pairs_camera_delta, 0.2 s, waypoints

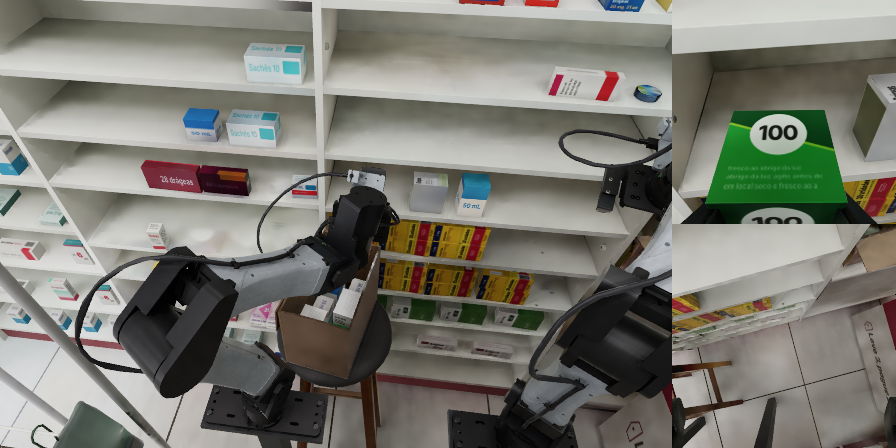R 463 -17 672, 16 29 94, 93 28 -25, 98. L 60 -43 837, 20 -49 85, 98 16 -13, 43. Camera 886, 0 -68 -73

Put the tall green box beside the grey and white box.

R: position x=+0 y=+0 z=+0 rotation rx=+0.0 ry=+0.1 rz=+0.1 | L: position x=+20 y=-21 z=+9 rotation rx=+2.0 ry=-2.8 rz=-4.7 grip=-3
